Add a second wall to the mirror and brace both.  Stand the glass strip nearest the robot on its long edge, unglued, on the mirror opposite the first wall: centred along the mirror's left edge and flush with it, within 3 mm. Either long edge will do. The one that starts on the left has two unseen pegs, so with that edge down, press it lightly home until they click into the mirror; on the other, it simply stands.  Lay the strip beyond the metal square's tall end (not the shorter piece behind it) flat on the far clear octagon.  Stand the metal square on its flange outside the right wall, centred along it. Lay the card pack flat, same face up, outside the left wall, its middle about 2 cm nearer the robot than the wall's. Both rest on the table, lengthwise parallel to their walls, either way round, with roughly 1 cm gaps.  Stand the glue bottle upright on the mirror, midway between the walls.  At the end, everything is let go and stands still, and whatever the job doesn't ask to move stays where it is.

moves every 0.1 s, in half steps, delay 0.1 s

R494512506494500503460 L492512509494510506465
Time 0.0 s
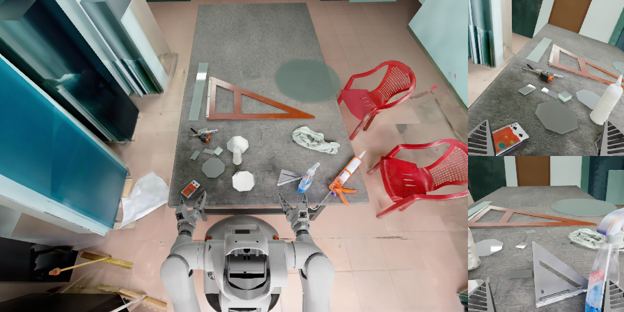C557 R567796378499533594600503500119e547757219 L438801383502537593595471509118e452758219

R489522512486500508460 L487526520488518509465
R485522519484498512460 L491520532488522509481e408578554
R488520521485498510472 L495516534490522510500e398568560
R488520521485498510480 L492520530489522512500
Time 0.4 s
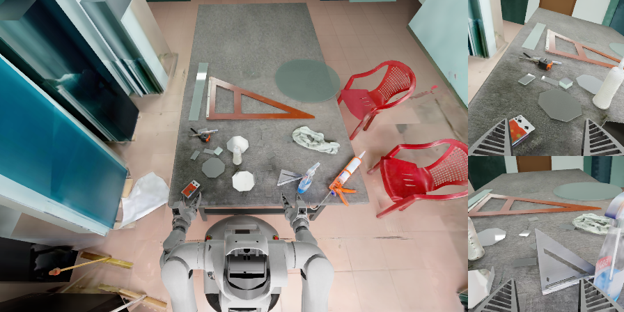C557 R565801381496544590600509500051e548768227 L434807386510546588598479500081e440769228

R486518522487500511500 L492522527489522512500
R485518523487500511500e508582592 L491520529489522512500
R486522524485498510500e509582606 L492520527487522511500
R488522525483498509500 L490520526487522511500e397508573
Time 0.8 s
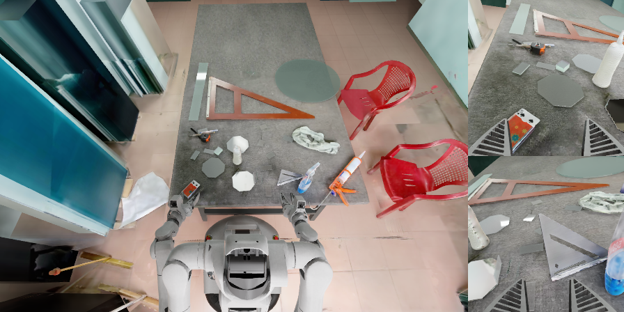C557 R563807383492552585599516499046e549781240 L432812390518554582598485489081e424777239

R483520527485498510500 L487520527489522512500e396490568
R485528526487498507500 L481526526488520514500
R491536525483498502500e626536570 L485524523487522511500
R492542527482496499500e611530576 L485522523487522511500e409460568
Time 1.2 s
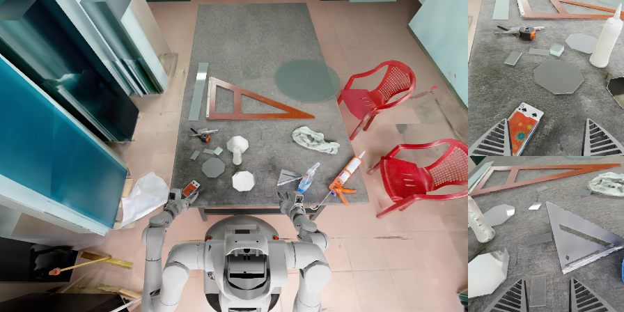C557 R558811388487558580597523500046e556791256 L429817395525562574597490476081e406776252

R492546530482496499500e593526580 L483522522486520513500
R490562543489492491500e585510552 L472536533482528520500
R478570552497488485500 L471546539477538521500e388386623
R468572549506486478500 L456544549476540526500e398356640
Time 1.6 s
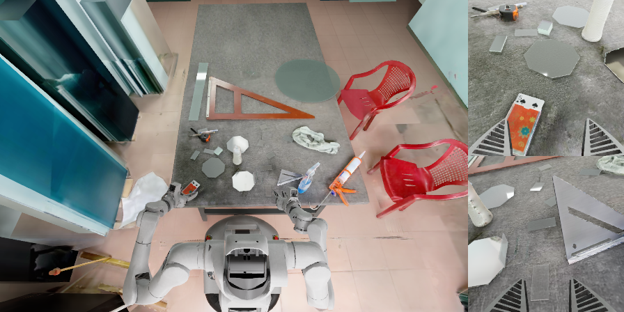C557 R554822394485565574598520502046e572794265 L427825399531573560591494459081e389765269

R469570547510484474500e582478498 L454542550475540527500
R476556535510486478500e570480502 L457530547480534523500
R489542528509490480500 L456512549487526518500
R493518517506494490500 L470494538498512512500
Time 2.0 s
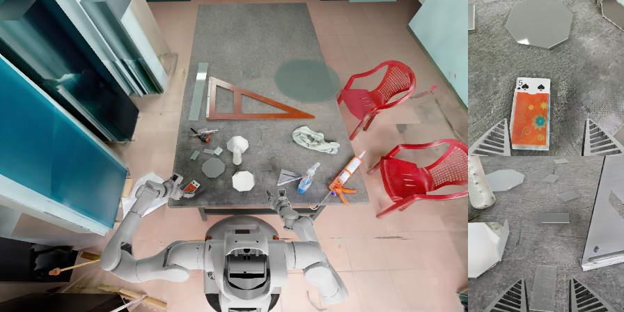C557 R547836402488563577599503513046e584792265 L421838405533588535577496436081e376741294

R500504509 L481478530504502505500
R503498504 L497490510
R503498504 L498496503
R503498504 L499496502
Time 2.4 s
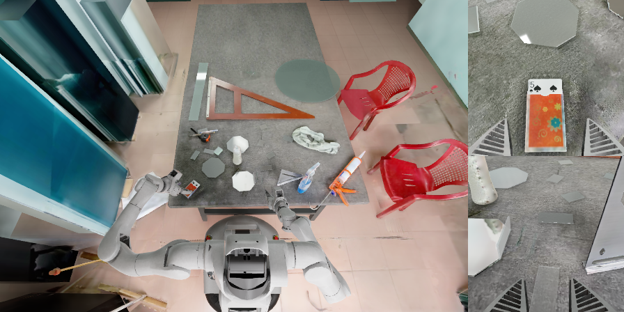C557 R546836403488562577599502515046e586791266 L419835409531588536576499435081e376736300

R503498504 L501496503
hold
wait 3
R496522523500510500500 L504510505
R491544545499520502500 L507520508
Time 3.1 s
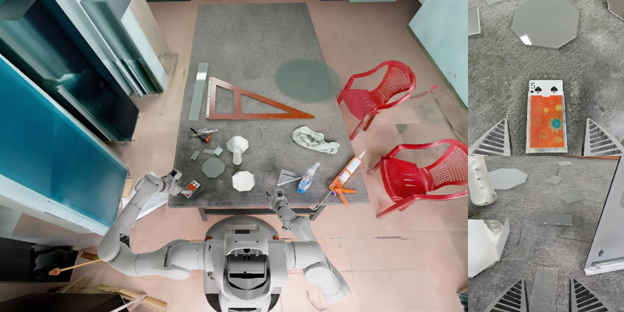C557 R547837404489562577599501513046e585792267 L419835409532588536576499435081e376736300

R488544562499518502500 L508530523
R490536570502510501500 L511538529
R495520545 L514536536e511546525
R497510517 L516534537e514548524
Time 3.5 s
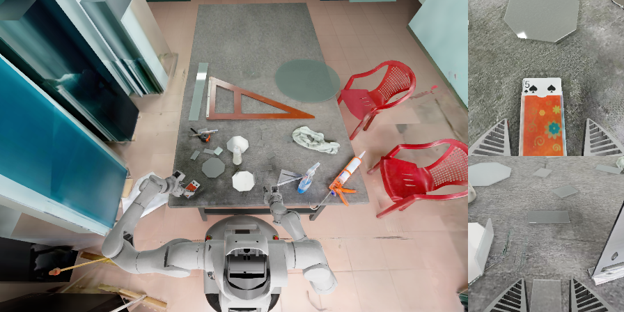C557 R545846415497562578600501503046e576796275 L421844412531588535576500435081e377741304

R497506501 L520530525
R497506498 L513522519
R497506498 L504518514
R497506498 L500516509
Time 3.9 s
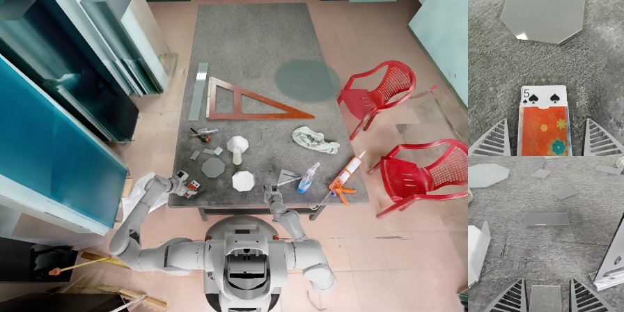C557 R545847416497562578600501503046e576796276 L424850415532588535576499435081e379747307

R497506498 L497512505
R497504498 L498508503
R497502498499500502460 L498504503502498501460
R497502498499500502460 L498500503502498501460
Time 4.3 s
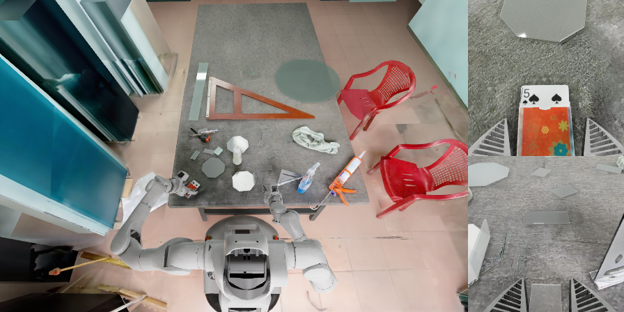C557 R545847416497562578600501503037e576796276 L424851416532588536576499435073e380748308

R497502498500500500472 L500500500499498502460
R497502498500500500473 L499502497499498502460
R497502496500500500473 L500502500500500500460
R501502498498500499473 L498502499500500500460
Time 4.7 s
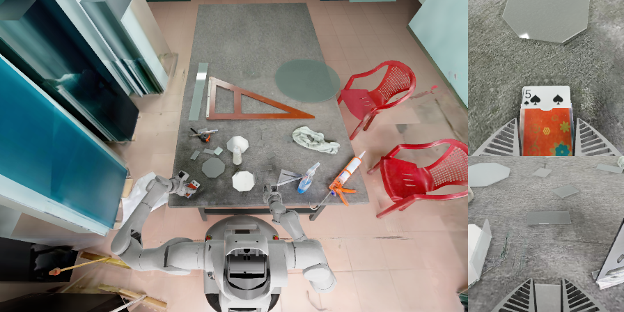C557 R545847416496562578600502503027e576797276 L424851416531588536577500436060e380748308

R501476498 L499478497
R499450497 L499452497
R500456504 L499466497
R498482503 L500492496
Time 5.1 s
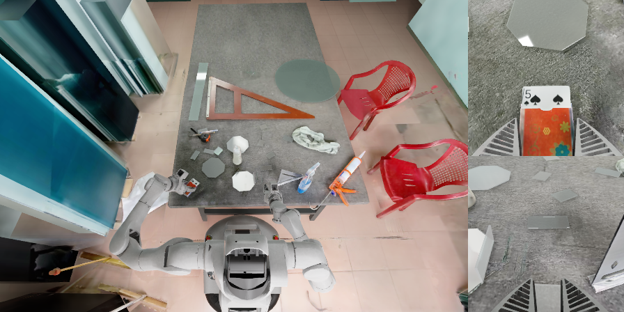C557 R545842415497563578600501504027e575797277 L424846416531588537577500436060e379746307

R501496503
R502496501
R502496501
R502496501
hold
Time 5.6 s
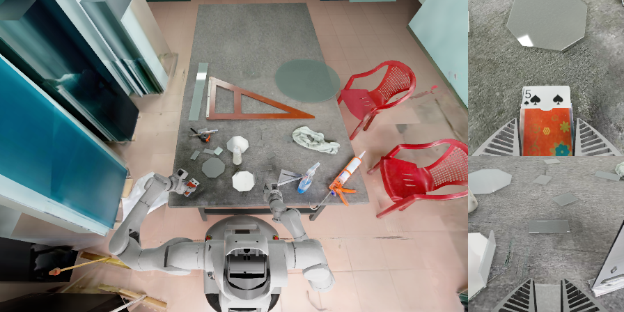C557 R545841415497563578600501504027e575797277 L424846416531588537577500436060e379746307

hold
R496494503503502504490 L517500503500494500490
R493492505503504506490 L534500505500486500490
R490490506503504506490 L546498508501482498490
R490492506504504505490 L550496510501484498490
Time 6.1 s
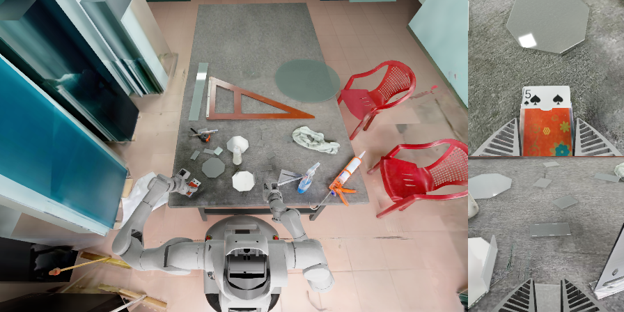C557 R544840416496561579600504502027e574797277 L427846416528588538581500441060e381751308

R487490507503504506490 L552498509501484498490e528554516
R484490505503504506490 L551496510501482498490e517526523
R484488505505504507490 L550498510500482500490
R481488505505504507490 L538494514502480501490
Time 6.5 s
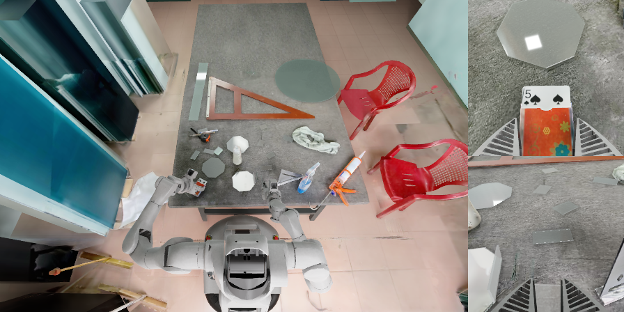C557 R542838417496559580600508499027e571797276 L438846416524588541587499451060e385759311

R481488505505504507490 L539494517502480501490
R481488505505504507490 L542498512502480501490
R480484507506506510490 L554496514502478501490
R475482509507506513490 L566500514501474498490e549546532
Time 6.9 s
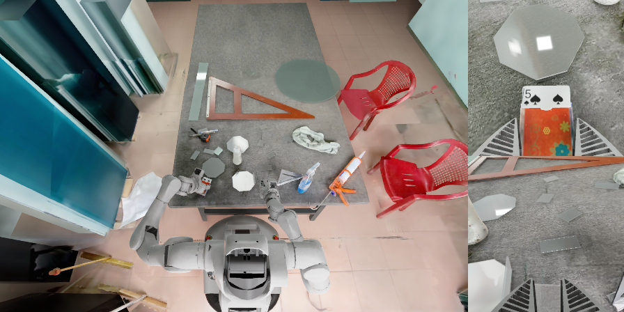C557 R538834419495556583599515496027e568798275 L447846418516588544594501465060e390763318

R474480510507508513490 L575500514501472498490e496452564
R472482509507508513490e466500488 L567494519503470499490
R477484508508506511490 L527480534505468503490e470296635
R478488506506504510490 L512472544507464504490e504294644
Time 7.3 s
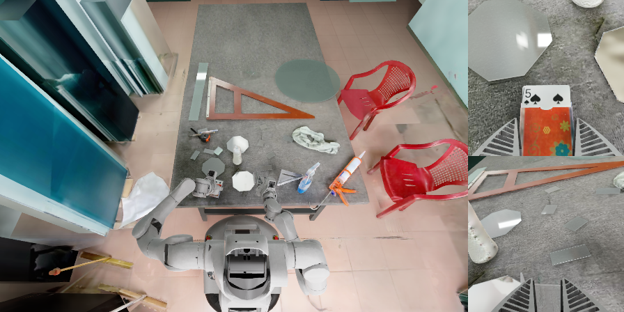C557 R535830421495551586597523493027e564798274 L464849415514589543596498474060e392758328

R481490505505504507490 L507472545507460504490e536298649
R479488504505506507490 L503470548507456504490e571298652
R481488505504506509490 L501468551509454505490e597308646
R483488506504506509490 L499464559509452508490e623322636
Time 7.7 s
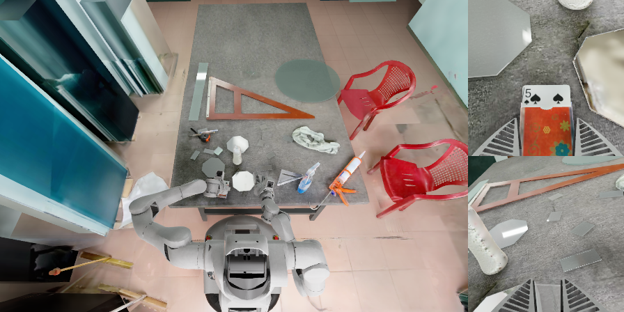C557 R531827423495547588595530490027e560797272 L476851414511590542599495485060e399736349

R480486507506506510490 L489466565513458510490e619356610
R477484508506506510490 L482472568515466511490e606396580
R475484509506506510490 L496476564514478508490e583444549
R475482509508506511490 L526488540509488500490
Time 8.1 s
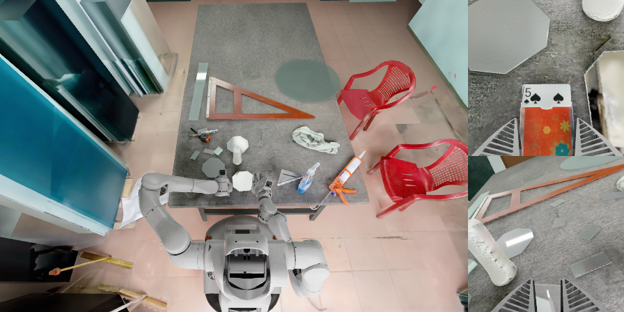C557 R527823424495544590592537487027e556797272 L475849420497589546600500506060e414720363

R478482511508506511490 L520506513504494500490
R477484508506506510490 L505512503e532490513
R484490505503504506490 L500510500e530478512
R493496501 L504498509
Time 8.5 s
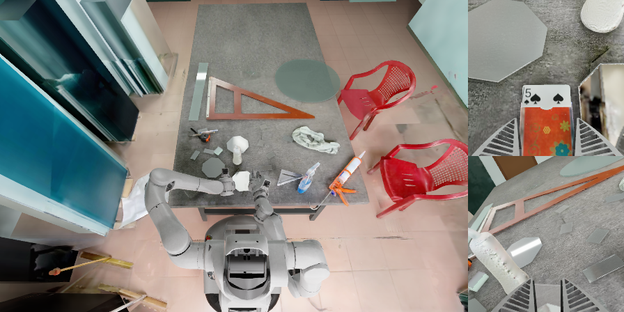C557 R524821426496540592589543485027e553797271 L477851421496588547600500508060e420718367

L502496508500500500514
L501498507500500500514e508490502
L502498505503500499513
L502496505503500499505
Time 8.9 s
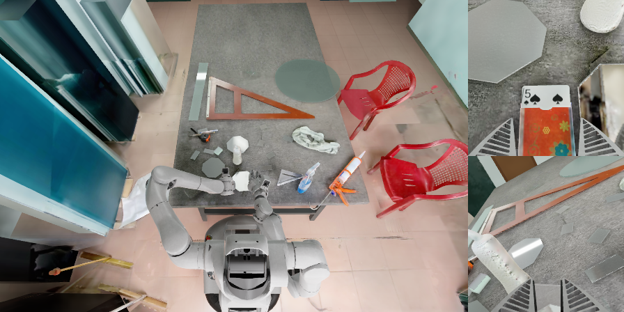C557 R523820426496540592589544485027e552797271 L477851421496588547600500508071e422716367

L503496504
hold
hold
L500470496
L500442491
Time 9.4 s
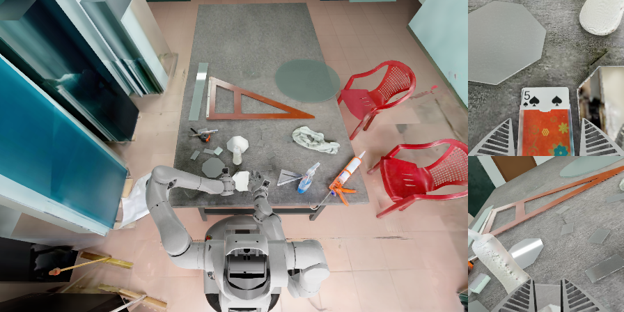C557 R523820426496540592589544485027e552797271 L478850422497588547600500508072e421715367

L515434490504504481460
L530442487508510465460e429454463
L532460488509510455463e415478450
L540460502512510450489
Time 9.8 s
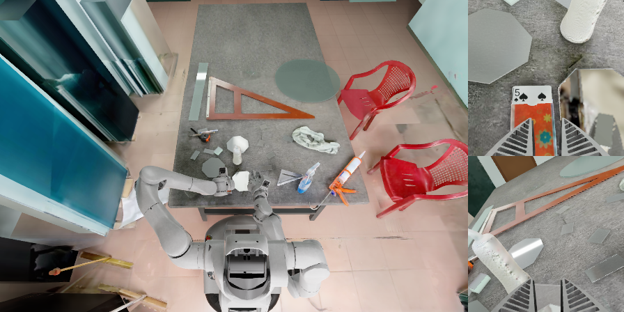C557 R523820426496540592589544485027e552797271 L483840418513586550599484502025e412709362

L532474495510510449495
L530480487510510450500
L529486484507510451500
L529488484507510451500
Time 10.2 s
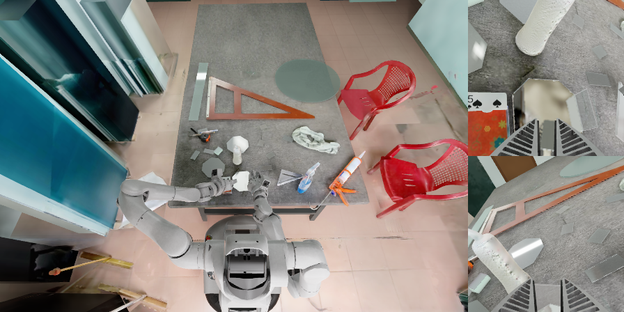C557 R523820426496540592589544485027e552797271 L495833418551567554583446489017e395715350

L526492487509510452500e465560460
L528494483509512452500e482566474
L528500479507512451500
L531500478507512451500
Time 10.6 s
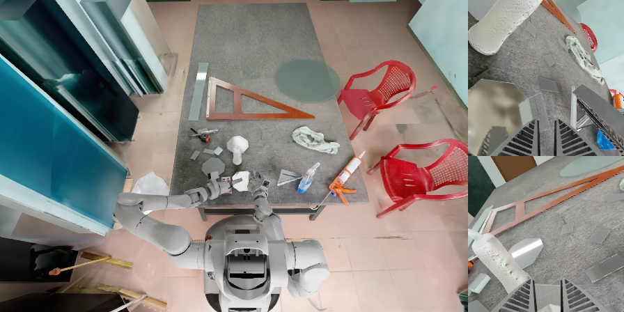C557 R523820426496540592589544485027e552797271 L503828417573543552561424478017e391724345

L526502482505510462500
L523506483503508470500
L514506492500504484500
L503512495
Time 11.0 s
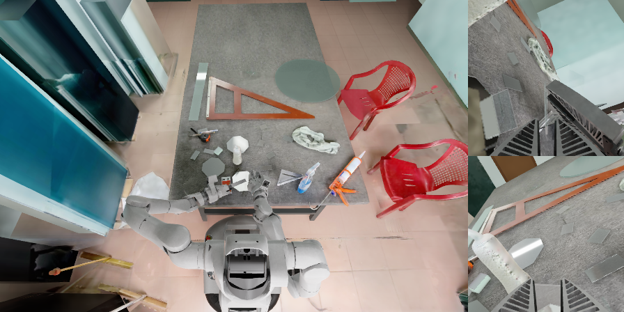C557 R523820426496540592589544485027e552797271 L509826414585520548537412471017e395734347

L498504499
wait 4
L517504507
L534506517
L545508523499502502500
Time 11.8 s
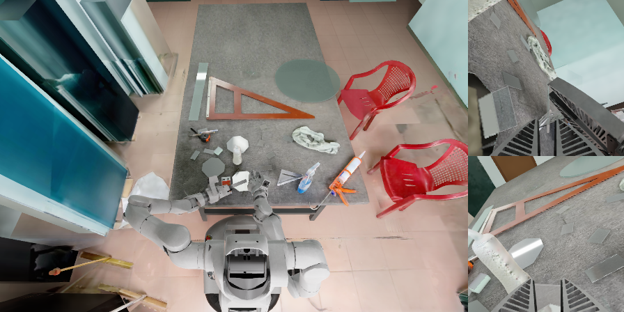C557 R523820426496540592589544485027e552797271 L512827415586520548536411471017e397736349

L544508524
L529506514
L516506504
R500500500500500500507 L505504503499502502483
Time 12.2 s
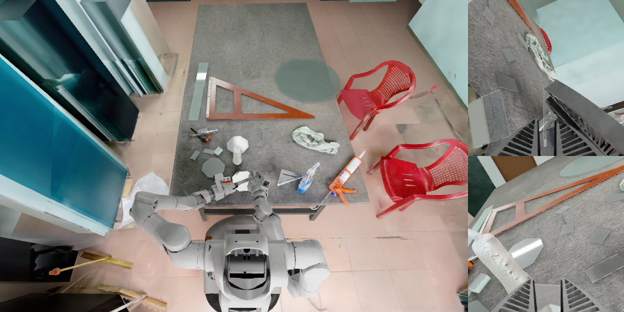C557 R523820426496540592589544485027e552797271 L517827419586520547537411471017e401737352

L502502501499502502483
hold
hold
hold
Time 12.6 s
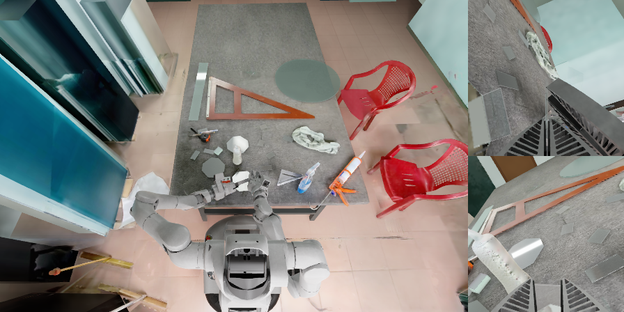C557 R523820426496540592589544485027e552797271 L518828418586521546537411472003e402737353

hold
R500500500500500500521
R500500500501500498521
R500500500500500500514
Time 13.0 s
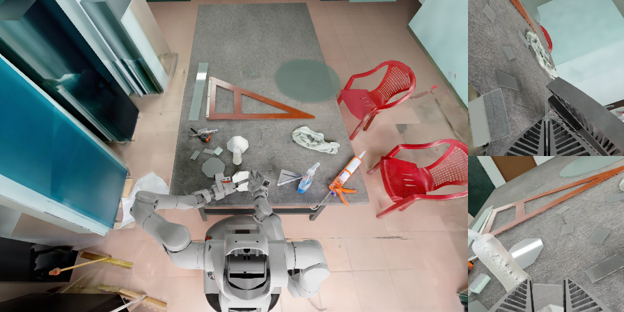C557 R523820426496539592589544485045e552797271 L518828419586521546537412472003e402737353

hold
hold
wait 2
R512474484
R521446466
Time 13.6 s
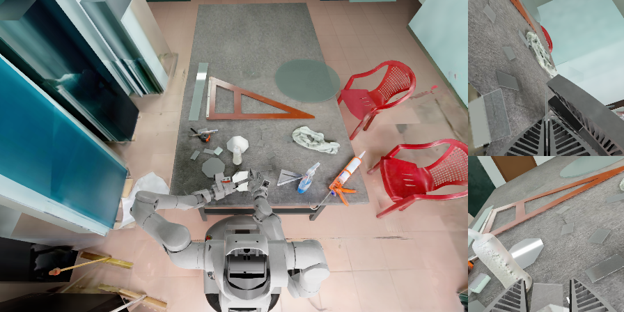C557 R524818425496540592589544485047e554797271 L518828419586521546537412472003e401737353

R535440474496480486495 L492504502500494512498
R544448490493460475495 L482506504501490523498
R542448507494450469500 L473498508502484538498
R535454515494450467500e586506629 L466498511501480547498e470454483
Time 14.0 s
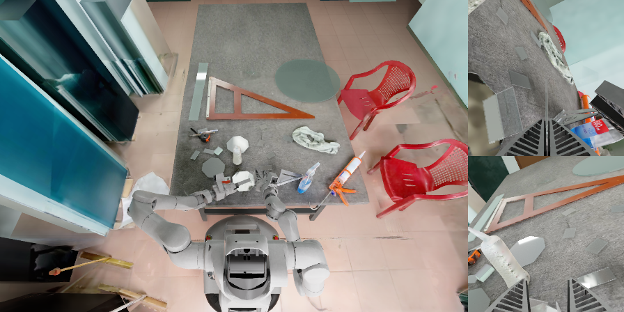C557 R531810422484545588594535499042e563797276 L515831418580533550550417475003e399734352

R538458519494450467500e601488644 L467488514503480548498e483460490
R540460522494450467500 L466496508501480547498
R548462525495450465500 L469498506501480547498
R549460523494450467500e671392612 L475496504500480548498
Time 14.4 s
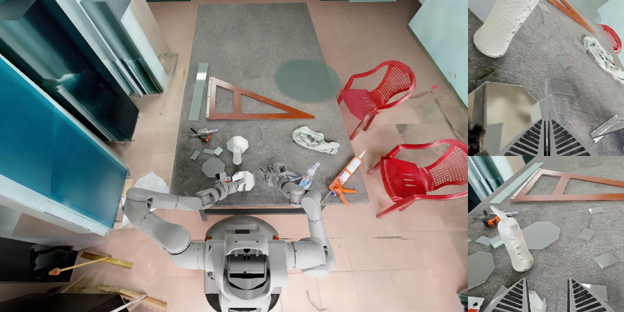C557 R536803424464555575593517532042e583793302 L505833420555558561579441485003e398726352

R560462524494454467500 L479498504500482548498
R561462527495454465500 L484496505501484547498
R563458531496454466500e623322562 L482500504500484548498
R567448533498454467500e591326558 L480502503500484548498
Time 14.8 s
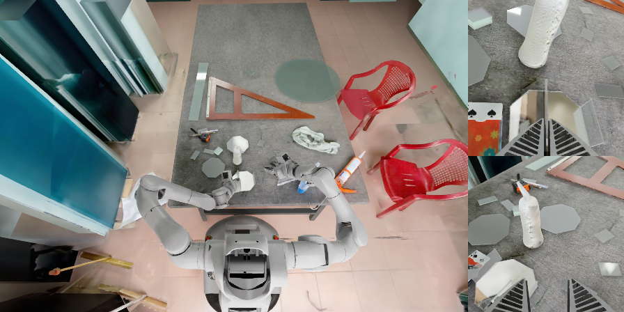C557 R542800424451571551574502568042e612767321 L495835421517573566597477501003e419719364

R577434543501456466500 L483518506503488540498e730404548
R563428542500454468500 L484516525510490535498e702440519
R555424540499452469500 L502528524508498518498
R553424537499448469500 L501550507
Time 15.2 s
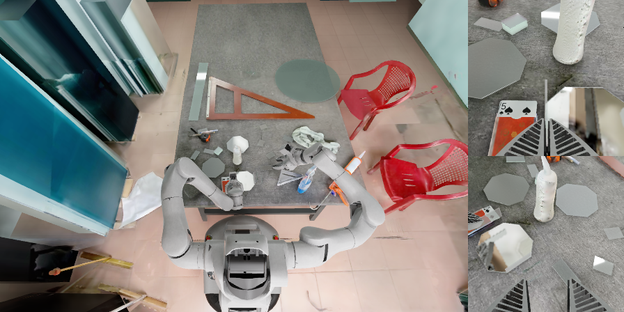C557 R553795428455584531548493588042e620744332 L489841423494574567600500509003e449710371

R550442530498448471500 L495542497
R546464521497450473500 L502518497e531498497
R543502506495450472500 L507502499e538482494
R550506510501450470500 L509492505
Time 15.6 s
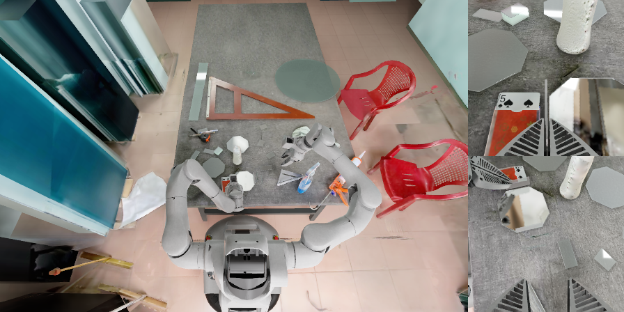C557 R563796428466594509511495599042e617732342 L488846422493575566600500510003e454712371

R545510505500450472500 L506496501
R543524497497448473500 Le526488494
R535522499499456477500 Le536482493
R529524498499464481500 L507494504
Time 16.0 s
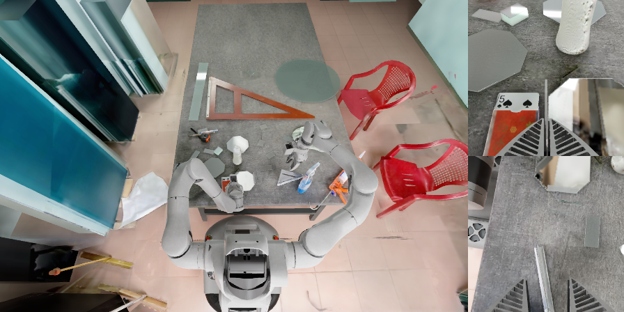C557 R571803425482598497477499597042e614720347 L488846422494574566600500509003e458710370

R519516499500482488500
R508502502500494496500
R507498504
R507500504
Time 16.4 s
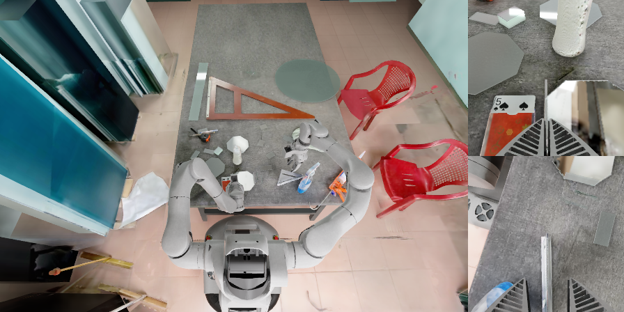C557 R573805424487599495470501595042e613719348 L488846422494574567600500509003e460709370

R506500501
R504500500
R504500500
hold
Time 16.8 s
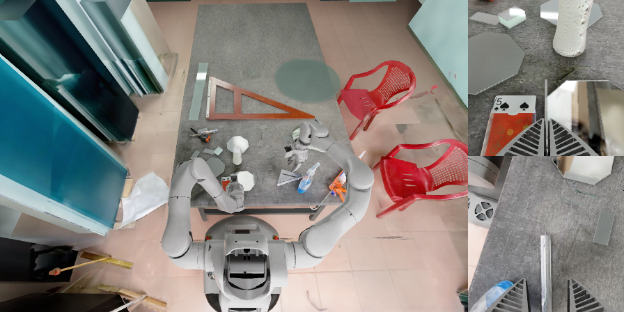C557 R573805425487599495470501595042e613719348 L488846422494574567600500509003e460709370

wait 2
R500534500 L500502500500502500498
R498568499 L500506500
R494590494 L500506500
R495590493e492518507 L503508499e515502497
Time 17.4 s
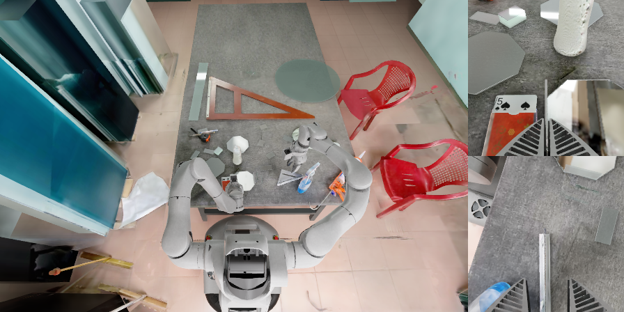C557 R573815425487599496469500595042e612721349 L488846422494574567600500509003e461709370

R497560494e494500506 L503506499e515502497
R492518502 L503502502
R492498507502498501460 L501500503502502501514
R495500502502500501460 L499500502502502501514
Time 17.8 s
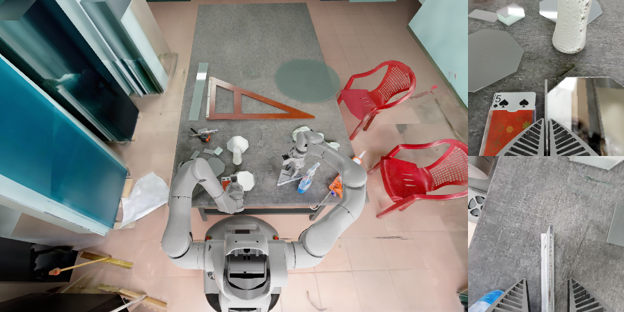C557 R573823424488599495469501595022e611723350 L488847422494574567600500508004e462709369

R495500502502500501478 L502500501501500498512
R497500501 L504500500
hold
hold
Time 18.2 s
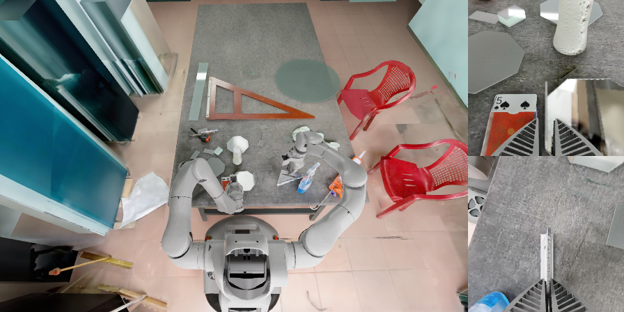C557 R572823424488599496468500595002e611722349 L488847422495574567600500508014e462709369

hold
R500472500
R500444500
R499454502
R495480504e499482502
R493494501e496488503
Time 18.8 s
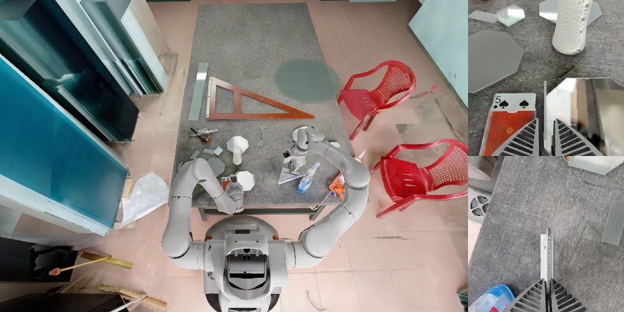C557 R573817424488599496469501595002e612719349 L488847422495574567600500508014e462710369

R494494503
R495496502
R494498499
R494498499
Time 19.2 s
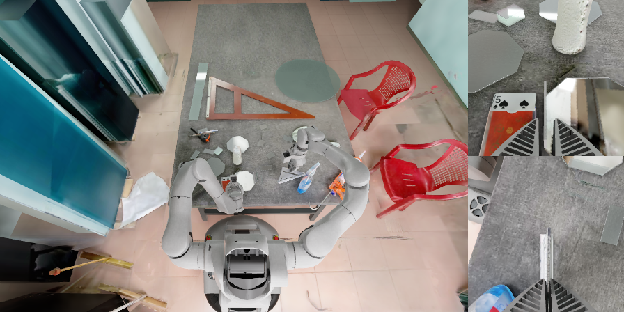C557 R573816424488599496469500595002e612718349 L488847422495574567600500508014e462710369

hold
hold
hold
L500500500500500500486
L500500500500500500486
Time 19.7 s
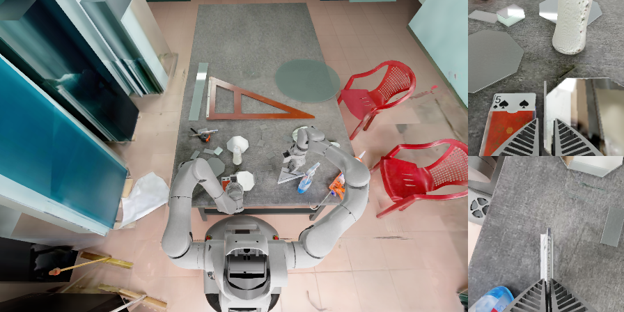C557 R573816424488599496469500595002e612718349 L488847422495574567600500508004e462710369

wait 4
L500498500
L499496502
L499496502
L502496501
hold
